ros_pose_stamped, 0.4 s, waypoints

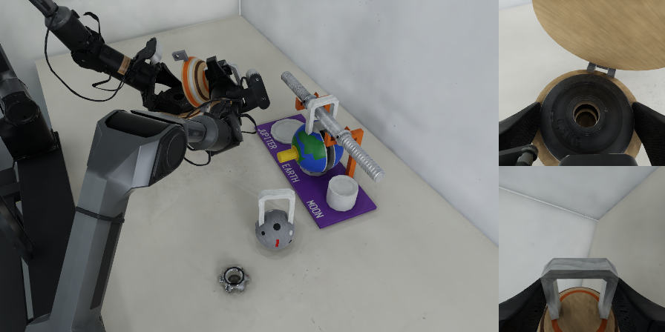R 431 179 156, 44 90 -8, 23 -20 -95, 62. L 332 265 82, 72 -26 -64, -36 -93 -2, 94. Camera 126 -558 669, 31 64 -71, 89 -45 -1
right_pose: {position: {x: 0.4306, y: 0.1786, z: 0.1559}, orientation: {x: -0.734, y: 0.057, z: -0.250, w: 0.629}}
right_gripper: {position: 0.0620}
left_pose: {position: {x: 0.3321, y: 0.2653, z: 0.0821}, orientation: {x: 0.888, y: -0.171, z: 0.421, w: 0.067}}
left_gripper: {position: 0.0937}

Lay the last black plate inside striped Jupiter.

right_pose: {position: {x: 0.4301, y: 0.1790, z: 0.1565}, orientation: {x: -0.733, y: 0.056, z: -0.250, w: 0.630}}
right_gripper: {position: 0.0214}
left_pose: {position: {x: 0.3316, y: 0.2655, z: 0.0816}, orientation: {x: 0.889, y: -0.168, z: 0.420, w: 0.068}}
left_gripper: {position: 0.0996}
